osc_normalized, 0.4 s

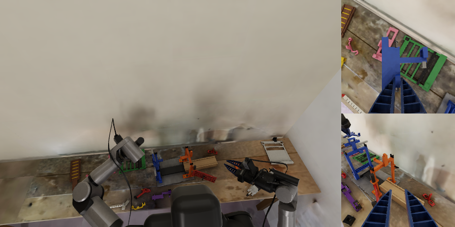R 327 -283 269, 67 66 -32, 70 -71 0, 22. L 465 313 218, 35 36 -86, 59 -80 -10, 8. Camera -65 41 1203, 65 -4 -76, -9 -100 -3

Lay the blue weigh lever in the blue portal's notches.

[0.000, 0.000, 0.000, 0.000, 0.000, 0.000, 0.59, -0.048, -0.353, 0.193, 0.025, 0.024, -0.169, 1.00]
